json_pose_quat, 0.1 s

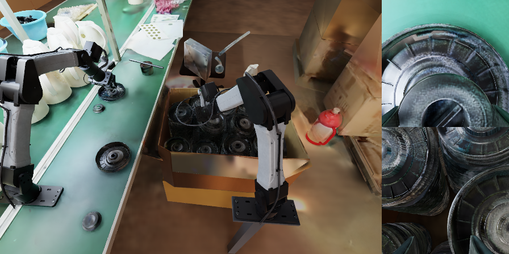R 428 -181 -1, 54 27 -79, 35 -93 -9, 38. L 551 293 64, 45 -10 -89, -22 -98 0, 58. Camera -230 -170 672, 65 4 -76, 6 -100 0
{"right": {"position": [0.428, -0.181, -0.001], "rotation": [0.097, -0.935, -0.154, -0.306], "gripper": 0.038}, "left": {"position": [0.551, 0.293, 0.064], "rotation": [0.024, 0.966, -0.108, 0.234], "gripper": 0.058}}

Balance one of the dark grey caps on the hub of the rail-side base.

{"right": {"rotation": [0.097, -0.935, -0.154, -0.305]}, "left": {"position": [0.555, 0.297, 0.051], "rotation": [0.026, 0.966, -0.112, 0.230], "gripper": 0.035}}
